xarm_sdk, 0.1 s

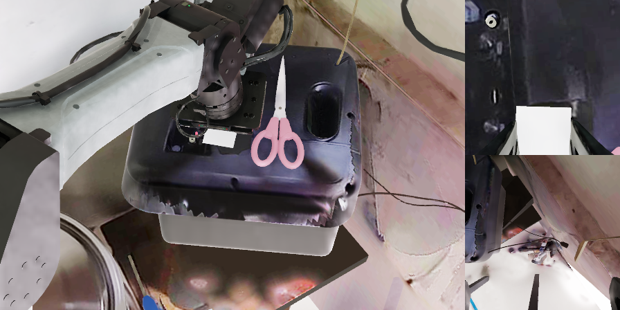R 270 -272 392, 50 0 -87, -1 -100 -1, 98. L 375 14 212, 40 -8 -91, -18 -98 1, 39. Camera -117 17 822, 58 -2 -82, -2 -100 1
right.set_servo_cartesian([270.2, -271.8, 392.4, -179.4, -29.7, -1.1])
right.set_gripper_position(850)
left.set_servo_cartesian([374.8, 13.6, 211.6, 179.7, -24.3, -10.1])
left.set_gripper_position(334)

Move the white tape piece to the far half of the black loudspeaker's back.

right.set_servo_cartesian([270.3, -271.8, 392.4, -179.4, -29.7, -1.1])
left.set_servo_cartesian([365.7, 19.8, 212.9, 180.5, -21.3, -11.5])
left.set_gripper_position(322)
